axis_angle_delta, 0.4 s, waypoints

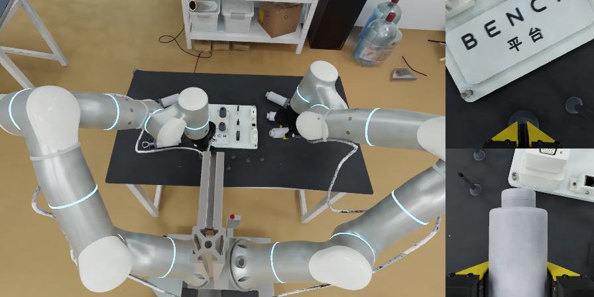R 544 -262 79, -5 15 -99, 98 20 -2, 43. L 449 108 35, 0 0 -100, -50 -87 0, 6. Camera -95 20 1034, 49 0 -87, 4 -100 3

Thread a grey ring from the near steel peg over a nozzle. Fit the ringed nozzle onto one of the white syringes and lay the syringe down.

right position: 0.9 1.7 6.4; rotation: 0.99 0.13 -0.06 15.3; gripper: 2.8
left position: -0.1 0.0 3.5; rotation: 0.75 -0.21 -0.63 0.1; gripper: 0.0
